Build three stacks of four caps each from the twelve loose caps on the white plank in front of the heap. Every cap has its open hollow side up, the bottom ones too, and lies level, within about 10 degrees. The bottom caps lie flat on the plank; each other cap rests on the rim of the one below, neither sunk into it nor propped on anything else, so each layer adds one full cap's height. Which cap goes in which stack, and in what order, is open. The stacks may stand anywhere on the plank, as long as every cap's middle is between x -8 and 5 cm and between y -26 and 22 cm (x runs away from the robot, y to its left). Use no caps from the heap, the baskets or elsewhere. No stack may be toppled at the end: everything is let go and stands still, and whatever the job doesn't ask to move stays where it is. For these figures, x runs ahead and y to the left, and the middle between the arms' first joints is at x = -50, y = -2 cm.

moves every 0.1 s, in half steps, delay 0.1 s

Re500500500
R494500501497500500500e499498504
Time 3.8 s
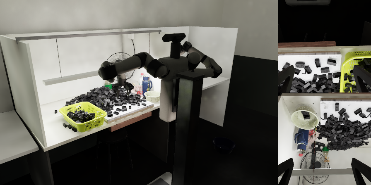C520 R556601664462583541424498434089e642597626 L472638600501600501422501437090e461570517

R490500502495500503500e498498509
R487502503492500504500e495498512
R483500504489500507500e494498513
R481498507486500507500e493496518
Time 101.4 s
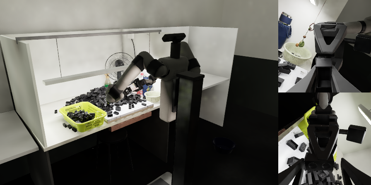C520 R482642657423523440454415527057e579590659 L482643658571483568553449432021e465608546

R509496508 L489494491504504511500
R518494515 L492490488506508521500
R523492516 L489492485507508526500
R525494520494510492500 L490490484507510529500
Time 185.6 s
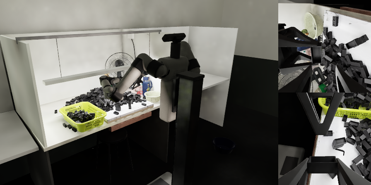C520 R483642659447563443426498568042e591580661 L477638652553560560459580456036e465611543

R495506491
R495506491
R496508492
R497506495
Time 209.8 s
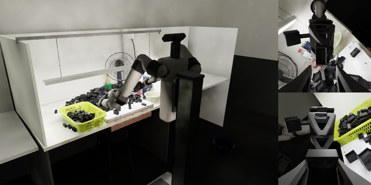C520 R483644657429504429446561558041e590600657 L475643651574506567537579451037e472620551

hold
L506500508
L511498515
L513500516
L513500513
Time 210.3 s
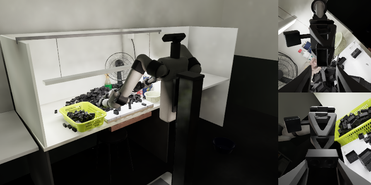C520 R483644657429504429445561558041e590600657 L477643653574506566537579451037e473621552

L511500512
L510498513
L508496512
L507496511
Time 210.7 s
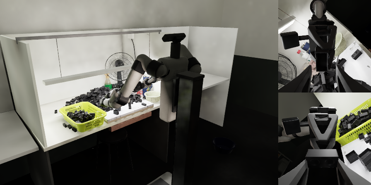C520 R482644657429504429445561558041e590600657 L479643655575506566537579451037e474622553

L508498509
L508500509
L506498508
L506498508
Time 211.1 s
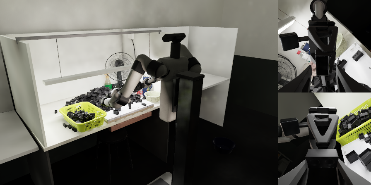C520 R482644657429504429445561558041e590600657 L480643656575506566537579451037e474622553

L506498508
L508500509
L506500508
L506498508
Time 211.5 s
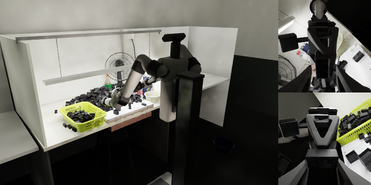C520 R482644657429504429445561558041e590600657 L481643657575506566537579451037e475623554

L506498508
L508498509
L506500508
L503498505
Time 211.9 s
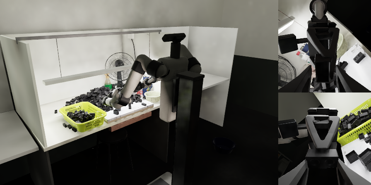C520 R482644657429504429445561558041e590600657 L483643659575506566537579451037e475623554

L502498504
hold
hold
hold
L500500503502498501495
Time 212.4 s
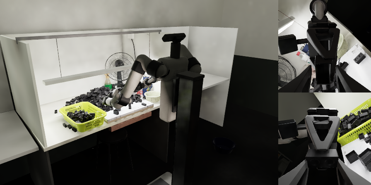C520 R482644657429504429445561558041e590600657 L483643659575506566537579451037e476623554

L500500500500500500495
L500500500500500500490
L500500500500500500490
L500502500500500500490
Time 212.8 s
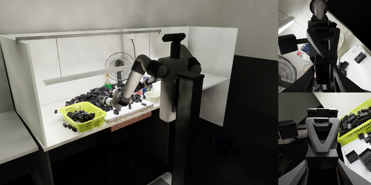C520 R482644657429504429445561558041e590600657 L483643659574506566537579451026e476623554

L500500500500500500490
L500498500500500500490
L500500500500500500490
L500498500500500500495
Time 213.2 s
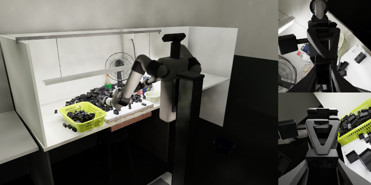C520 R482645657429504429445561558041e590600657 L483643659574506566537579451021e476623554

R500500500500500500517 L491498492500500500495
R500498500500500500517 L482498485500500500495
R500500500500500500511 L477500478500500500505
L483504483
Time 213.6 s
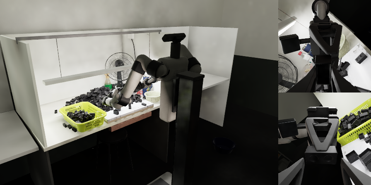C520 R482644657429504429445561558056e590600657 L482642658574505567538579452021e475623554

R508500509 L483508483493504512500
R517498517 L481506482489506519500
R523496522 L477506478487508525500
R514498517 L489502485492506516500
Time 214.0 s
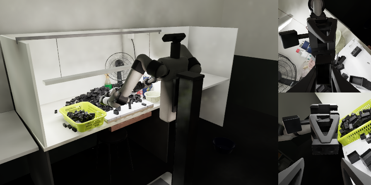C520 R483644656430503428444561556057e590600657 L477643655574513566531580449021e472620552

R520496517511498496500 L492508485489506517500
R527492512519492493500 L490516481486508523500
R532492511525492489500 L482516477485510527500
R528492510526492491500 L480512481487510525500
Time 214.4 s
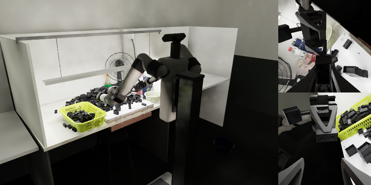C520 R488644659432510427445559559057e593596658 L474644652574527561519580443021e469616550

R531502510527490489500 L483516480487510525500
R533508514526492488500 L484518479485508524500
R530506514526492488500 L482520477484508526500
R528508516526492488500 L481520479485508527500
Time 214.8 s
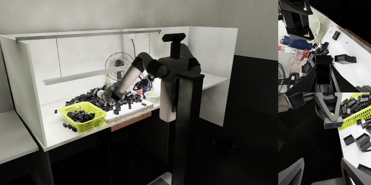C520 R493644660438526426444552565057e596590660 L471646649572543555503576435021e466611549

R527508517525494489500 L483518480487508525500
R527512517526494488500 L484520479485508524500
R528514516526492488500 L484522479484510526500
R526512519525492489500 L483520480485510524500
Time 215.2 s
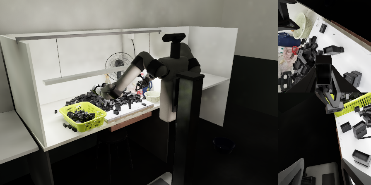C520 R499646662445542428444545569057e598584660 L467649646565559547487570429021e464607548

R525514520525492489500 L483520483487508525500
R525516520526492488500 L483522480485508527500
R522516518526492488500 L484524479485508524500
R519516521525492489500 L483522480485508524500
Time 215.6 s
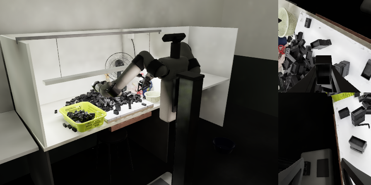C520 R503650664453557433443539572057e598580660 L464653643557573538473560425021e463605548

R521518522526492491500 L483524480484508526500
R519520521525494489500 L484522482485508524500
R517520520525494489500 L484522482487508525500
R515518523527492489500 L484526482485508527500
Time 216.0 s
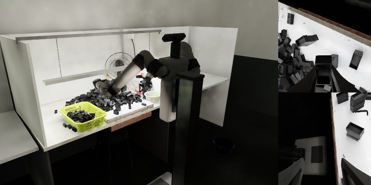C520 R507654667461570440441531575057e598577660 L461657641545584529460548422021e462603549

R515518520525490489500 L486526483485508524500
R511518522525492489500 L484524484485508524500
R511522522526492491500 L486524486485508524500
R507520519525492492500 L491522490486508523500
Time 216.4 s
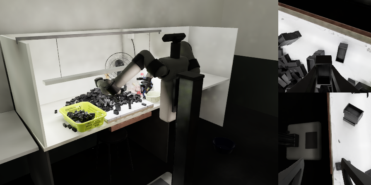C520 R511659672471582451440524576057e597575660 L457662637531593519450533420021e462602549

R506518518523492491500 L492524491488508524500
R503520521526492491500 L494524492487510525500
R502520520526490491500 L495526491485510524500
R500520518523490491500 L498526493486508523500
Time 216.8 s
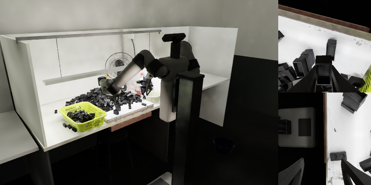C520 R513664675480591463437516576057e595575660 L455667635516598509441517421021e462602550

R496520520526490491500 L495524496488508524500
R498520522526492491500 L498524496488508524500e500486516
R497518519522492492500 L503526497491506514500e498486514
R496516520522494492500 L497522500
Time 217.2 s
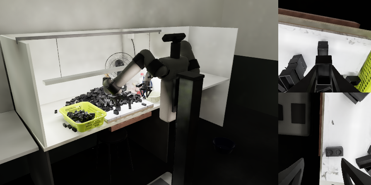C520 R514669676488596476432510573057e591575660 L455673634501600500436501423021e463602552

R496516523521494494500 L490522499
R496514520518494494500 L494524498
R497506519514498496500 L501516498
R496504517514498496500 L501508496
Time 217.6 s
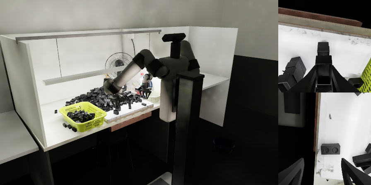C520 R513673678494599486429506571057e588576660 L454676635499600500436499424021e463603554

R495508519517496496500 L498502499
R493510518517494496500
R494510516514496496500
R495506519514496496500 L497502497
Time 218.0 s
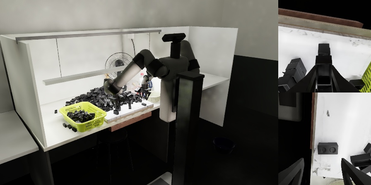C520 R513676679498600493427503569057e585577660 L455677635499600500436500424021e463603554

R497506519514496496500 L497502497
R497504513510498498500 L497502497
R497504513507500501500
R498506514 Le496490502
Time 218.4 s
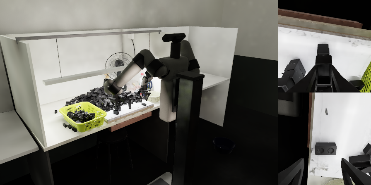C520 R512677680500600498426501567057e583578660 L455677635500600500435499424021e463603554

R500508513 Le496488502
R501508508
R499508507
R499508510 L499504494
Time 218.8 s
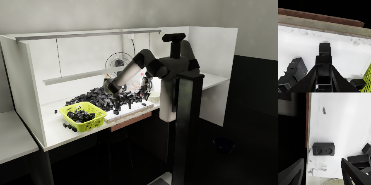C520 R512678681500600499426500567057e583579660 L455676636500600501435500424021e463602555

R499508510 L499504494
R499508510 L498502496
R498508509
R498508509
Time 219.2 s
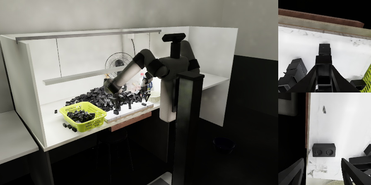C520 R512680681500600500427500568057e582580660 L455677635500600500435500424021e463602555

R498504509
R498500509
R499498510
R499498510
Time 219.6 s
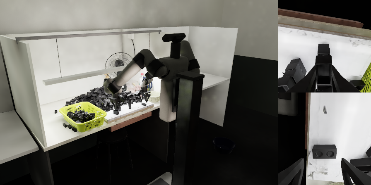C520 R513681681500600500427500568057e582580660 L455677635500600500435500424021e463602554

R497498510
R498498512
R499498510
R499498510
R499498510
R499498510
R499498510
R499500507
R499500504
hold
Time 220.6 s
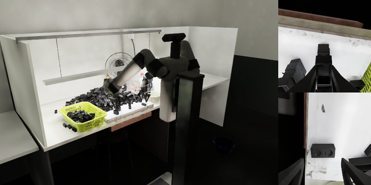C520 R512681682500600501426499568057e582581660 L455677635500600500435500424021e463602554

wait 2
R499506502 L499504502
R499512502 L496506505
R498514499 L495508503
R494512498 L498504509
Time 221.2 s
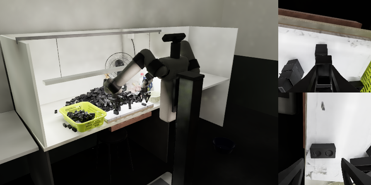C520 R513683682501600501427499568057e582581660 L454678634500600499436499423021e463602555

R493510499 L501504508
R494506498 L499502507
R494506498 L498500506
R494506498 L499500504
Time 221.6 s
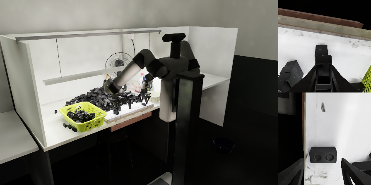C520 R513685682501600502427500568057e581583659 L454679635500600499436499423021e463602556

R496508499 L501500506
R496508499 L501502506
R496508499 L499502504
R494506498 L499500504
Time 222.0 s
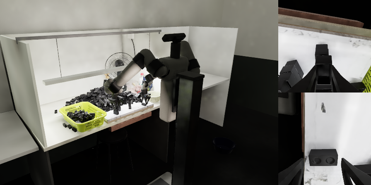C520 R513687682501600502427500568057e580584659 L453679635499600499436499423021e464603556

R494506501 L499502504
R494506501 L502502504
R496508499 L502502504
R494508498 L502502504
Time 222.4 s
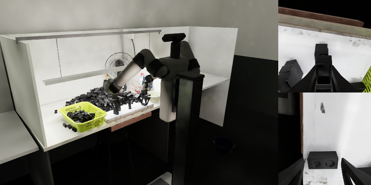C520 R513689682501600502427499568057e580585659 L453680635499600499436499423021e464603556

R496504499 L502502504
R494500501
R494498501
R496498499
R496498499
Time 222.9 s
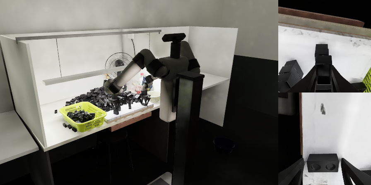C520 R513690682501600502427499568057e580586659 L453680635499600499436499423021e464603556

R496498499
R496498499
R496498499
R496498499
R496498499
hold
